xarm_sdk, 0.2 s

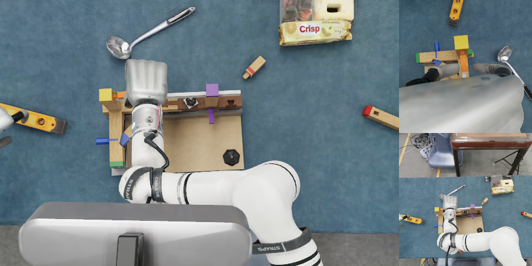R 461 115 242, 3 50 -86, 100 -3 2, 22, tips 4 99 114, -9 121 146, -17 78 93, -35 75 87, -51 83 81. L 374 367 213, -1 -28 -96, 74 -64 18, 41, tips 0 87 125, 19 123 151, 18 81 75, 34 84 74, 51 87 68. Camera 226 -42 1136, 15 0 -99, 0 -100 0
right.set_servo_cartesian([461.1, 114.6, 242.0, 178.8, -30.2, 88.8])
right.set_gripper_position(175)
right.move_thumb(4.2, 99.3, 114.5)
right.move_index(-9.5, 120.8, 146.1)
right.move_middle(-17.3, 78.4, 92.9)
right.move_ring(-34.6, 74.8, 87.4)
right.move_little(-51.3, 83.2, 81.4)
left.set_servo_cartesian([373.9, 366.6, 213.2, 169.2, 12.5, 46.9])
left.set_gripper_position(344)
left.move_thumb(-0.4, 86.6, 125.1)
left.move_index(19.0, 123.1, 151.3)
left.move_middle(18.2, 80.5, 75.1)
left.move_ring(33.8, 83.6, 73.5)
left.move_little(50.9, 86.5, 68.4)

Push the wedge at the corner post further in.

right.set_servo_cartesian([463.3, 113.7, 243.0, 178.6, -30.2, 88.6])
right.set_gripper_position(230)
right.move_thumb(4.2, 99.4, 114.3)
right.move_index(-9.5, 120.5, 146.0)
right.move_middle(-17.4, 78.4, 93.1)
right.move_ring(-34.5, 74.8, 87.3)
right.move_little(-51.3, 83.2, 81.3)
left.set_servo_cartesian([374.1, 366.5, 213.4, 169.2, 12.6, 46.9])
left.set_gripper_position(357)
left.move_thumb(-0.5, 86.9, 124.6)
left.move_middle(18.3, 80.4, 75.2)
left.move_ring(33.8, 83.6, 73.4)
left.move_little(50.8, 86.6, 68.2)
